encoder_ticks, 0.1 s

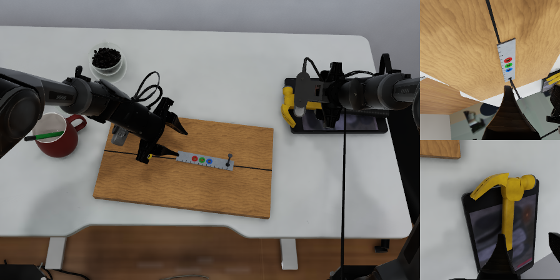R joints 0 126 -60 -9 2 -77, 451 -310 103, 45 -1 -89, 89 -9 45, 60. L joints -23 130 -66 -73 35 -24, 329 33 103, -3 -63 -78, 90 -36 26, 45. Camera -10 -8 844, 42 -4 -91, -1 -100 4
2049,3477,1364,1943,2075,1176,60,1787,3531,1295,1223,2445,1770,45

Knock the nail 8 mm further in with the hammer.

2005,3495,1404,1890,1955,1186,60,1823,3496,1329,1229,2468,1885,45
